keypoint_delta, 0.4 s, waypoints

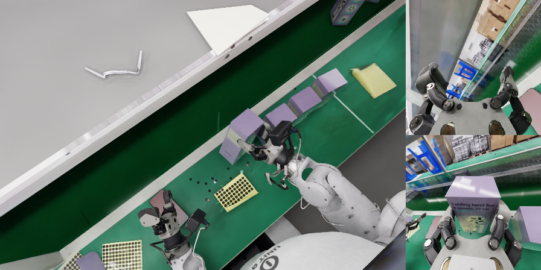R 136 702 234, -74 17 65, 67 26 69, 81. L -138 738 46, -38 -31 87, 28 86 43, 120. Camera 919, 0 95 31, 100 0 0

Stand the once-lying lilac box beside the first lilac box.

R527557472550518562510468497 L498500500502506501499497499
